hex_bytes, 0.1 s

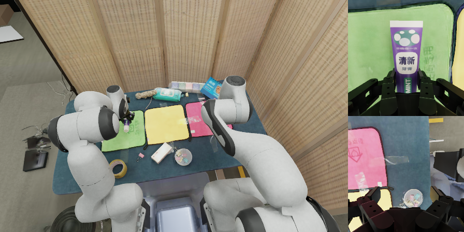R 214 846 485, -1 100 -1, 6 -1 -100, 85. L -336 1085 661, 0 100 -1, 100 0 8, 32. Camera 1153, -2 84 54, 100 2 0

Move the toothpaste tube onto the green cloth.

8008008008008008000007FB795848800800800FFC
